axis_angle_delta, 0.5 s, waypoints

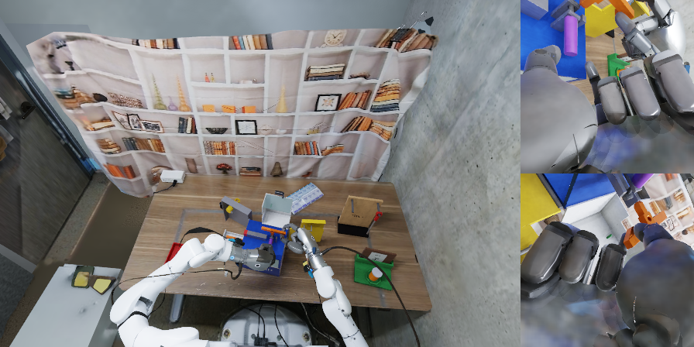R 490 -48 294, 36 83 -43, -93 37 -5, 8, tips -48 -148 233, -47 -163 232, -21 -135 138, -1 -137 134, 13 -143 127. L 430 11 255, 80 -34 -49, -34 -94 8, 35, tips -66 143 219, -65 188 219, -33 154 123, -15 157 118, 1 164 112. Camera -62 9 1343, 64 3 -77, 4 -100 -1

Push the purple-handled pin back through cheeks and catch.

right position: -0.1 0.1 0.1; rotation: -0.03 -0.44 0.90 0.3; gripper: 0.0; thumb: 0.0 0.0 0.0; index: 0.0 0.0 0.0
left position: 1.6 -0.6 -1.1; rotation: -0.31 0.88 0.36 0.2; gripper: 3.8; thumb: 0.0 0.1 0.0
